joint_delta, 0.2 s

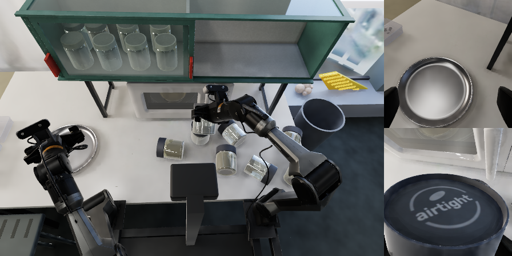R joints 32 78 -68 8 49 24, 285 -72 242, 42 41 -81, 19 -91 -36, 84. L joints 38 31 -44 0 50 0, 165 406 290, 71 45 -55, 55 -84 2, 98. Camera -197 -5 918, 54 -3 -84, -1 -100 2

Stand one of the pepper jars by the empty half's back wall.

R451471459492398427460 L500500500500500500501
